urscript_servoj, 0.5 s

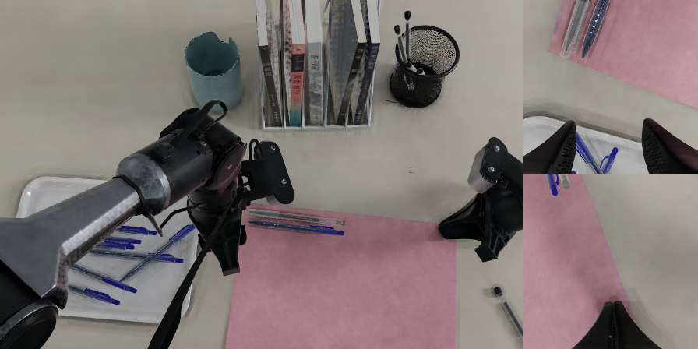R joints -18 119 -54 49 61 -110, 291 -242 15, -4 69 -73, 80 -41 -43, 0. L joints -41 109 -74 -1 60 36, 271 70 73, -3 2 -100, -96 -26 2, 46. Camera 3 -4 853, 40 2 -92, 1 -100 -2
servoj([-0.3192, 2.0781, -0.9403, 0.8614, 1.0698, -1.9198]) # right
rq_move(255) # right
servoj([-0.7073, 1.9110, -1.2829, -0.0199, 1.0400, 0.6368]) # left
rq_move(137) # left

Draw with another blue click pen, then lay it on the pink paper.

servoj([-0.3162, 2.0880, -0.9385, 0.8483, 1.0597, -1.9139]) # right
servoj([-0.5870, 1.7349, -1.1349, -0.0109, 1.0534, 0.4922]) # left
rq_move(93) # left
